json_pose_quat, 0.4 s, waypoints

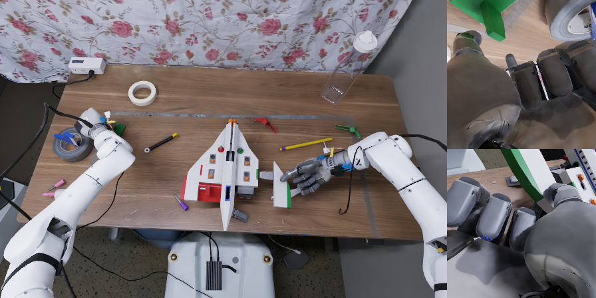R 425 -180 152, -45 89 -1, -2 0 100, 11, tips -34 -157 229, -32 -175 231, -13 -144 135, 8 -147 132, 28 -154 129. L 672 454 74, 32 9 -94, 31 93 19, 44, tips -63 139 226, -64 195 227, -25 147 126, -5 154 128, 13 161 121. Camera 149 4 947, 43 0 -90, 2 -100 1
{"right": {"position": [0.425, -0.180, 0.152], "rotation": [0.155, 0.171, -0.690, -0.686], "gripper": 0.011, "thumb": [-0.034, -0.157, 0.229], "index": [-0.032, -0.175, 0.231], "middle": [-0.013, -0.144, 0.135], "ring": [0.008, -0.147, 0.132], "little": [0.028, -0.154, 0.129]}, "left": {"position": [0.672, 0.454, 0.074], "rotation": [0.152, 0.171, 0.971, 0.071], "gripper": 0.044, "thumb": [-0.063, 0.139, 0.226], "index": [-0.064, 0.195, 0.227], "middle": [-0.025, 0.147, 0.126], "ring": [-0.005, 0.154, 0.128], "little": [0.013, 0.161, 0.121]}}

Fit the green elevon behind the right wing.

{"right": {"gripper": 0.000, "index": [-0.032, -0.175, 0.230]}, "left": {"position": [0.675, 0.457, 0.047], "rotation": [0.147, 0.172, 0.971, 0.072], "gripper": 0.000, "thumb": [-0.058, 0.149, 0.224], "index": [-0.059, 0.182, 0.225]}}
